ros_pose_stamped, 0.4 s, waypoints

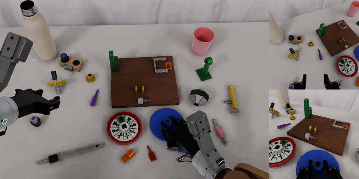R 499 -73 30, 82 43 -38, 47 -88 0, 24. L 516 226 181, 60 -31 -74, -46 -89 0, 39. Camera 172 42 774, 51 -3 -86, -6 -100 0
right_pose: {position: {x: 0.4989, y: -0.0731, z: 0.0298}, orientation: {x: -0.805, y: -0.201, z: -0.542, w: 0.133}}
right_gripper: {position: 0.0237}
left_pose: {position: {x: 0.5156, y: 0.2255, z: 0.1806}, orientation: {x: 0.907, y: -0.218, z: 0.351, w: 0.086}}
left_gripper: {position: 0.0392}

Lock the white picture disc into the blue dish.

right_pose: {position: {x: 0.4984, y: -0.0717, z: 0.0297}, orientation: {x: -0.805, y: -0.202, z: -0.541, w: 0.135}}
right_gripper: {position: 0.0418}
left_pose: {position: {x: 0.5155, y: 0.2254, z: 0.1807}, orientation: {x: 0.907, y: -0.218, z: 0.351, w: 0.086}}
left_gripper: {position: 0.0399}
